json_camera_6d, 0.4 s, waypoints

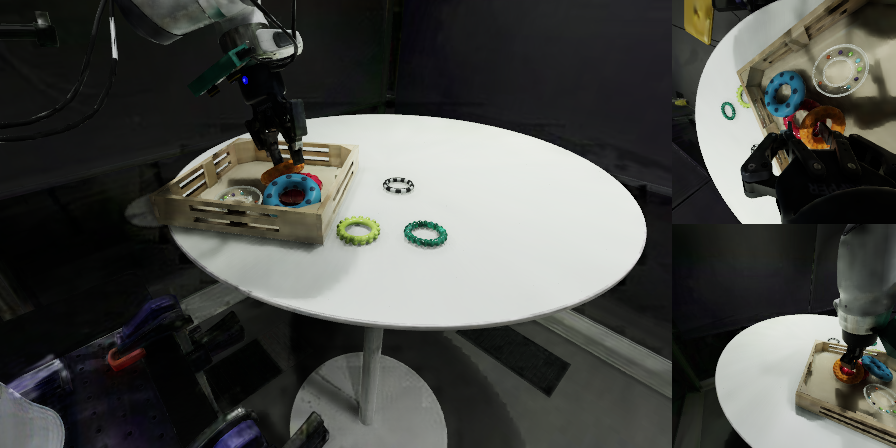R -88 -113 615, 29 93 24, -72 5 69, 51. Camera 291, -2 -85 -53
{"arm": {"position": [-0.088, -0.113, 0.615], "rotation": [-0.628, 0.371, -0.684, -0.723, 0.046, 0.689], "gripper": 0.051}}

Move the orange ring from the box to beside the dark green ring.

{"arm": {"position": [-0.084, -0.110, 0.623], "rotation": [-0.636, 0.374, -0.675, -0.716, 0.042, 0.697], "gripper": 0.050}}
